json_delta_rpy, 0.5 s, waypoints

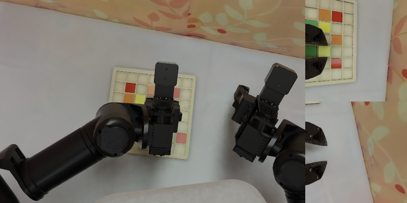R 401 -191 67, 52 -16 -84, -31 -95 -1, 33. L 358 28 20, 42 1 -91, 3 -100 0, 23. Camera 169 27 1013, 18 3 -98, 14 -99 0

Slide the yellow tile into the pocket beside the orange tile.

{"right": {"position": {"x": -0.1, "y": 0.0, "z": 0.0}, "rotation": {"roll": 0.0, "pitch": -0.1, "yaw": 0.0}, "grip": 0.37}, "left": {"position": {"x": -0.3, "y": -0.4, "z": -0.7}, "rotation": {"roll": 0.0, "pitch": -0.1, "yaw": 0.0}, "grip": 0.42}}
